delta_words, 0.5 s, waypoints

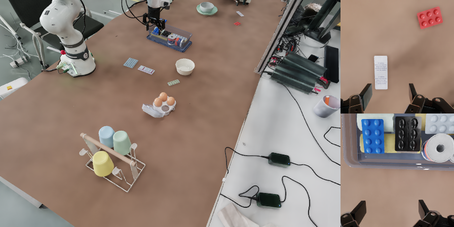R -80 735 1193, -4 100 1, 89 4 -45, 87. L 623 763 1709, -2 100 -2, -92 -3 -40, 64. Camera 848, 3 81 59, 100 -4 0

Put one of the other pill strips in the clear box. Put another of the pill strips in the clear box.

R left 56 up 8 near 74 ccw 2 tipright 2 open 1 L right 26 down 71 away 6 tipaway 1 cw 1 tipright 1 close 1
